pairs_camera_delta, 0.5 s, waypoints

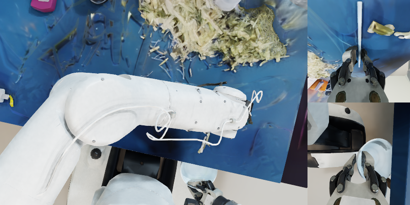R 127 275 933, -62 -33 71, 22 -94 -24, 15. L 144 7 851, -4 -6 100, -27 96 4, 10. Camera 855, 4 4 -100

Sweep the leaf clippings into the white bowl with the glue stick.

R: position x=+0 y=+0 z=+0 grip=-15 | L: position x=+1 y=+5 z=-1 rotation rx=-0.7 ry=+0.1 rz=-0.1 grip=-10
